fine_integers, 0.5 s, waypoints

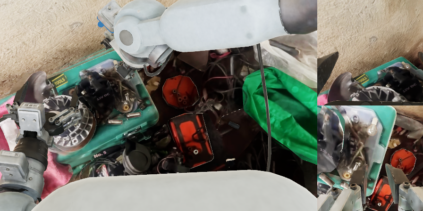R 472 45 279, 15 10 -98, 66 -75 3, 27. L 416 210 372, 95 -15 -28, -15 -99 2, 101. Camera 73 9 1207, 32 -2 -95, -5 -100 0
47215,4548,27911,-28891,-11009,-2706,2656,41647,21034,37156,24289,-1596,18166,10140

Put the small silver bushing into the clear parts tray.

35889,-8000,20944,-27127,-12736,-3892,2578,41647,21034,37156,24289,-1596,18166,10140
